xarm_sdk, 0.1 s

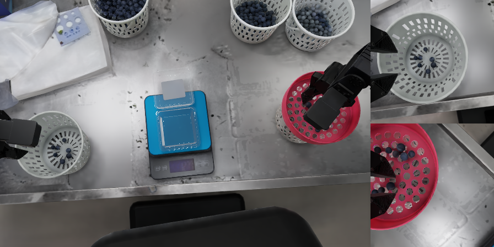R 354 -336 167, 0 0 -100, 71 71 0, 24. L 300 393 172, 0 -1 -100, -98 18 0, 33. Camera 158 2 919, 21 -1 -98, -7 -100 0
right.set_servo_cartesian([354.2, -335.9, 167.0, 179.9, -0.1, 135.0])
right.set_gripper_position(199)
left.set_servo_cartesian([299.6, 393.1, 171.8, 179.8, -0.4, -100.1])
left.set_gripper_position(269)

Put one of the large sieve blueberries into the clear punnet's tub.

right.set_servo_cartesian([356.0, -336.4, 159.5, 179.9, -0.1, 140.2])
right.set_gripper_position(194)
left.set_servo_cartesian([299.7, 393.1, 171.8, 179.8, -0.4, -100.1])
left.set_gripper_position(260)
